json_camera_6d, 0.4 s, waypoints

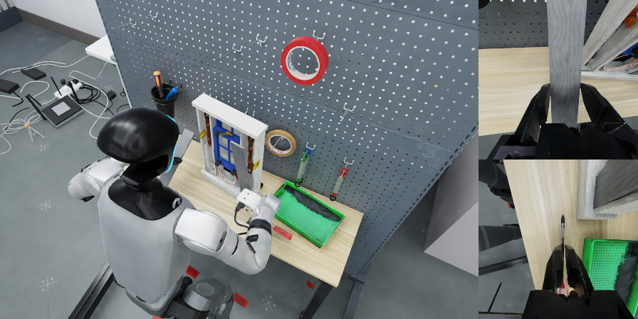R 61 193 1085, -17 37 91, 59 -70 40, 5. L -229 -6 1133, 42 0 91, 83 39 -39, 45. Camera 1014, 0 -64 -77
{"right": {"position": [0.061, 0.193, 1.085], "rotation": [-0.789, -0.608, 0.095, 0.589, -0.703, 0.397], "gripper": 0.005}, "left": {"position": [-0.229, -0.006, 1.133], "rotation": [0.358, -0.919, -0.164, 0.833, 0.394, -0.388], "gripper": 0.045}}

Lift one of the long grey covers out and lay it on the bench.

{"right": {"position": [0.059, 0.219, 1.106], "rotation": [-0.740, -0.667, 0.086, 0.610, -0.612, 0.504], "gripper": 0.000}, "left": {"position": [-0.246, 0.032, 1.192], "rotation": [0.430, -0.886, 0.174, 0.873, 0.359, -0.331], "gripper": 0.000}}
